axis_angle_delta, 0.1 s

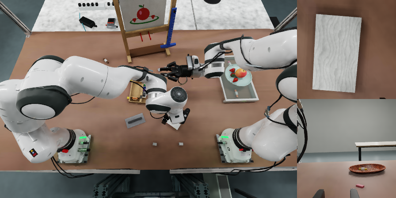R 384 -58 249, -2 100 0, 100 2 0, 32. L 143 -99 103, -1 -1 -100, -85 52 1, 89. Camera -58 18 928, 36 1 -93, 0 -100 -1

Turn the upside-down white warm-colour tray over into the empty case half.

right position: 0.0 0.0 0.1; rotation: 0.35 -0.88 0.31 0.1; gripper: 3.2
left position: -0.2 -1.9 -1.6; rotation: 0.05 -0.15 -0.99 4.5
